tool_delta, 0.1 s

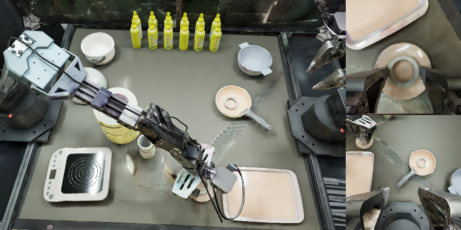R 340 462 351, -51 86 0, 0 0 100, 43. L 93 710 160, 34 91 -23, -53 -2 -85, 45. Camera 730, 1 88 48, 100 -2 0

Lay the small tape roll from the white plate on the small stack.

R500500500500500500501 L508500483500501500489
